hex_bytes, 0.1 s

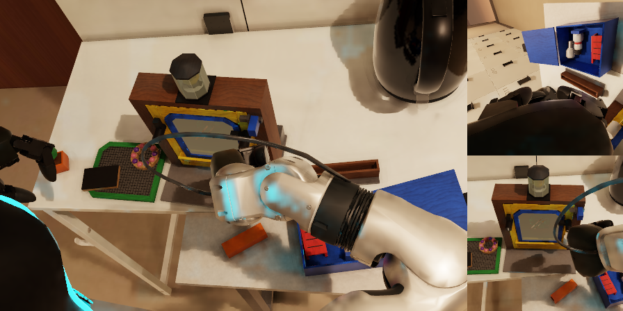R -26 544 251, 81 56 18, -58 80 14, 35, tips -30 62 127, -28 105 123, -56 44 54. L -392 542 288, 27 95 -13, 65 -8 76, 27, tips 7 68 131, 3 101 133, 43 41 59. Camera 708, -17 86 48, 98 20 0

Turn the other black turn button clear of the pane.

7C68437CD886776791AAB8008008008008008008008008008117F07F380B7F07DDA86800800800800800800800800800
